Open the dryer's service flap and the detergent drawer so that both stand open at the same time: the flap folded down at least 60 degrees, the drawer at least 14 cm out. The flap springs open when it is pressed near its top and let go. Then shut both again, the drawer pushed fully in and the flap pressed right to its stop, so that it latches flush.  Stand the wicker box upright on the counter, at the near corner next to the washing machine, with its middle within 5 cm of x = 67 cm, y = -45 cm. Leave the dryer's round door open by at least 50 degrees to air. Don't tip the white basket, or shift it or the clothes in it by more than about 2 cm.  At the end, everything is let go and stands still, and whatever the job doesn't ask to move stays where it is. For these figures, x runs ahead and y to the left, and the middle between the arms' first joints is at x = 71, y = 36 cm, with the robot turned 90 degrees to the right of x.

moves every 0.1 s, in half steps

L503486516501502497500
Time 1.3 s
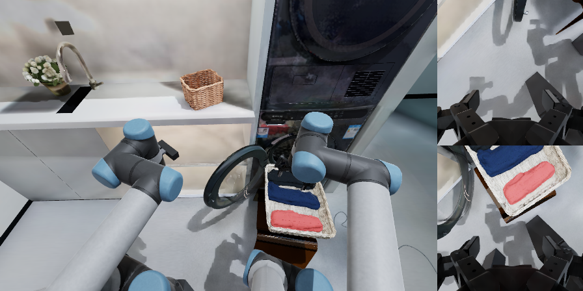C547 R564665352498600500576501435085 L442666350500600501575501434085

L507472533502504495500
L518440570507508489500
L525412604510512486500
L532382637514516480500
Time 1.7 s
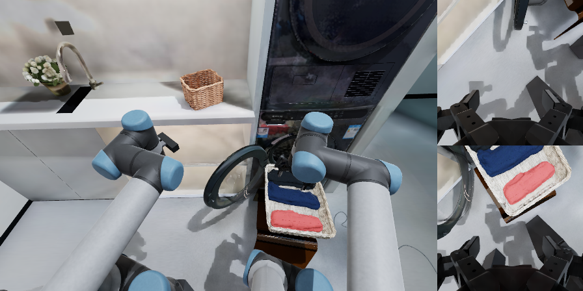C547 R564665352498600500576501435085 L444659357504600504573500431085

L538362660518518477500
L541346681519520475500
L543334694519520475500
L546330708519520475500
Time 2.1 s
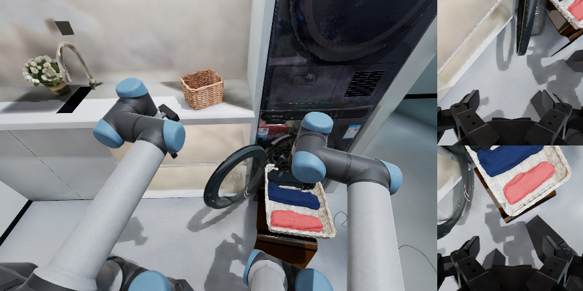C547 R564665352498600500576501435085 L449641378514598511567498426085

L549330718518520473500
L550342720518520473500
L549354718518522473500
L547378710520522472485
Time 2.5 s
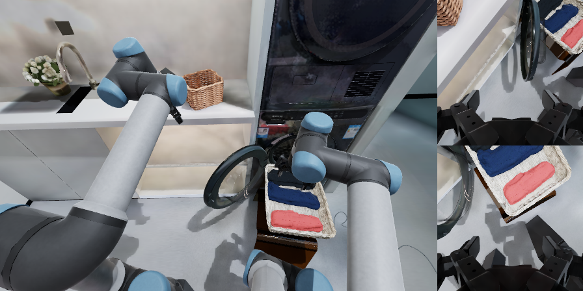C547 R564665352498600500576501435085 L456621405527595517560497420085

L545396705520522472485
L545422698522522471485
L544440696521524469490
L544458696519522470500
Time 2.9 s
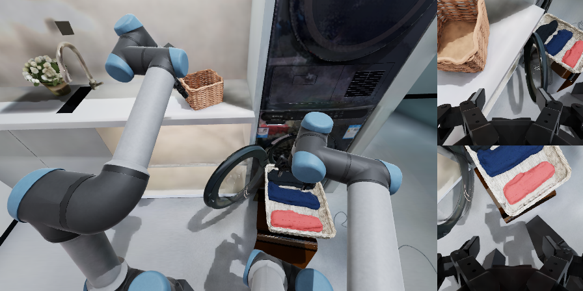C547 R564665352498600500576501435085 L462609429540589522552498414070

L545468698520522472500
L537480669516518478500
L530488642512514481500
L520496595508510487500
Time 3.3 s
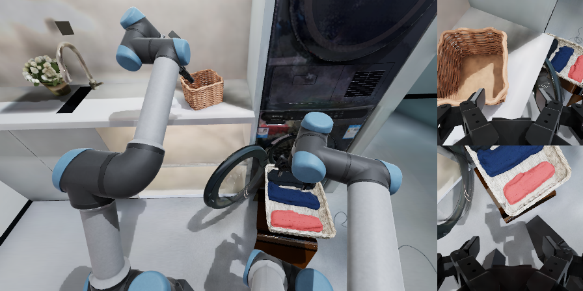C547 R564665352498600500576501435085 L467605450551582525544500410070

L511502557504506492500
L504506530
L501506515
L499508509
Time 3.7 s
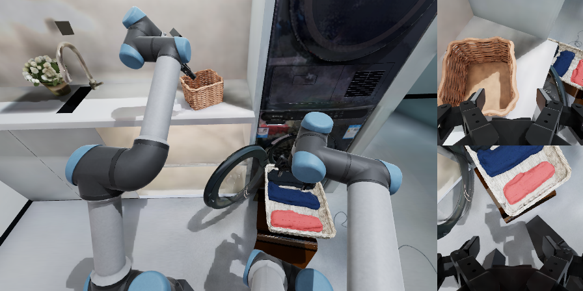C547 R564665352498600500576501435085 L468605455553581526543501409070

L498508505
L497508503
L498506501
hold
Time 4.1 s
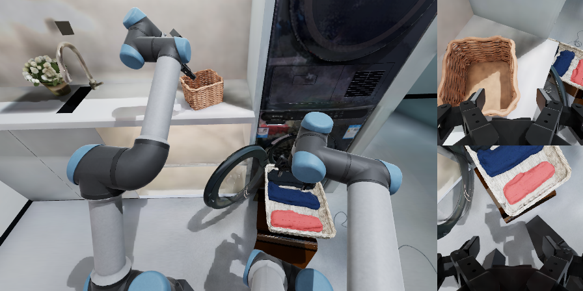C547 R564665352498600500576501435085 L468605456553581525542500409070

hold
hold
L513516502
L527530504500498500500
L547554507500496500500
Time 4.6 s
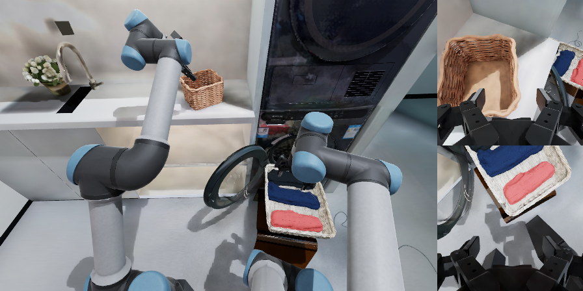C547 R564665352498600500576501435085 L468608456553581525543499410070

L565572510502494499500
L575586515
L580596519
L572586520
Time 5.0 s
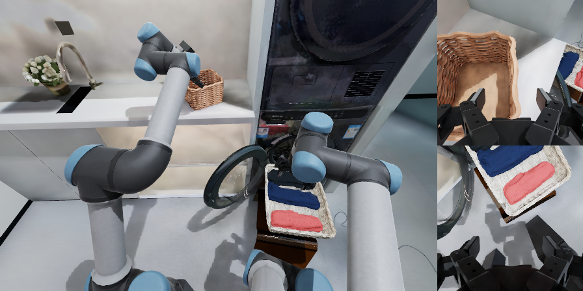C547 R564665352498600500576501435085 L476619458553581526545499411070

L563574518
L552558516
L542546513
L532530508500500500460
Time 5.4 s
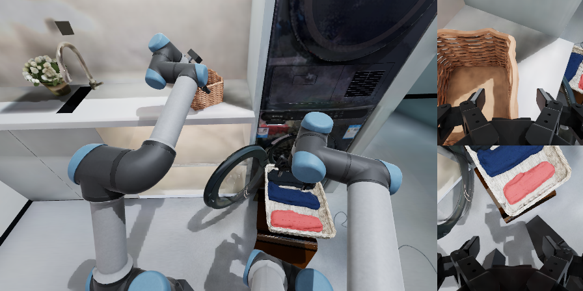C547 R564665352498600500576501435085 L482627461553581526545500411070

L523520505500500500460
L516512503500500500460
L511506501
L509504501500500500460
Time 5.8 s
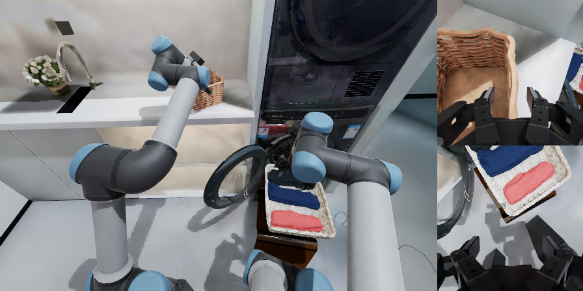C547 R564665352498600500576501435085 L484628461553581526545500411038

L506502500500500500460
L506502500501500502469
L504502501501500502470
L502500499500500500478
